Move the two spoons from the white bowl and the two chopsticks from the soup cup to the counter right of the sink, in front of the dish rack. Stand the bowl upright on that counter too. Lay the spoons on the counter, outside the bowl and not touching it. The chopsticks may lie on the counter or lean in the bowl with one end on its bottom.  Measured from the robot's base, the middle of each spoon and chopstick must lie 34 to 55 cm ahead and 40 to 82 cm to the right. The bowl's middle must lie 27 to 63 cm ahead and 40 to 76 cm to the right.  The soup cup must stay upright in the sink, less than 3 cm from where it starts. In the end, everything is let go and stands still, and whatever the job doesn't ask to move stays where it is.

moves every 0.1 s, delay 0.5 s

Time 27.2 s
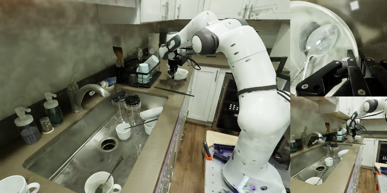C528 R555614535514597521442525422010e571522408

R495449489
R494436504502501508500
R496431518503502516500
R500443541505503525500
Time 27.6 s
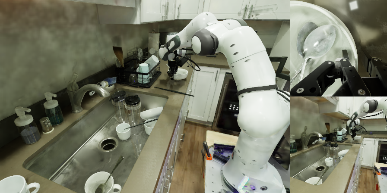C528 R555616534513597520442524422031e571522408

R506458559507503531500
R508473564507503531500
R506483567508502529500
R500489556507501521500
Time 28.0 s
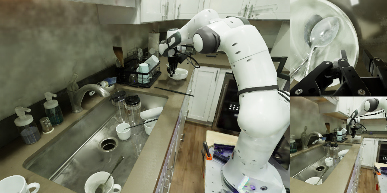C528 R552607537508597523440524423033e573520407

R493491544506500515500
R488490528504500508500
R485489516503499504500
R486488508
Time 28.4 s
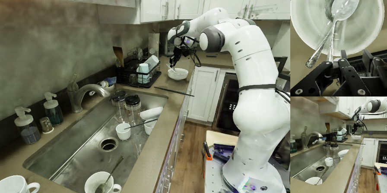C528 R554595551478593530432508427033e582523413

R489488503
R492488502
R494489501
R495492500
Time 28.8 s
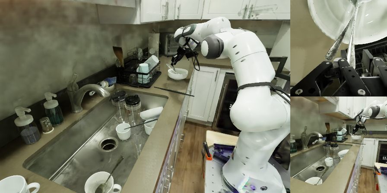C528 R557595563464586535430499429033e588532421

R496496498
R497500497
R499502496
R501502497
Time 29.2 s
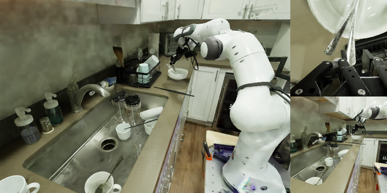C528 R555594565462585536430500429033e587533422

R503501498
R503500499
R503500500
hold
